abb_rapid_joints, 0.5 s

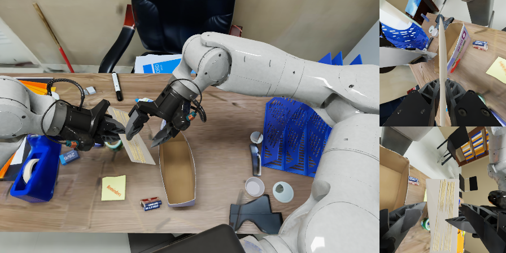R joints -3 -39 1 -103 20 -48 50, 333 16 242, -30 76 -57, 11 63 77, 76. L joints 4 -32 -9 -104 -20 -32 -69, 371 60 226, -11 -63 -76, -28 76 -59, 4. Camera 90 -23 770, 40 -15 -90, -34 -94 0
T_ROB_R: MoveAbsJ [-2.6,-39.4,0.5,-103.5,19.5,-47.5,50.2], vmax, fine, tool0;
T_ROB_R: g_MoveTo 76.3;
T_ROB_L: MoveAbsJ [4.1,-32.4,-8.7,-103.6,-19.8,-32.3,-68.9], vmax, fine, tool0;
T_ROB_L: g_MoveTo 4.3;

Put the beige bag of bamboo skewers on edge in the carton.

T_ROB_R: MoveAbsJ [4.3,-38.6,5.1,-94.3,21.9,-36.8,68.1], vmax, fine, tool0;
T_ROB_R: g_MoveTo 76.8;
T_ROB_L: MoveAbsJ [1.7,-35.3,-8.5,-116.1,-6.2,-22.5,-68.7], vmax, fine, tool0;
T_ROB_L: g_MoveTo 0.0;
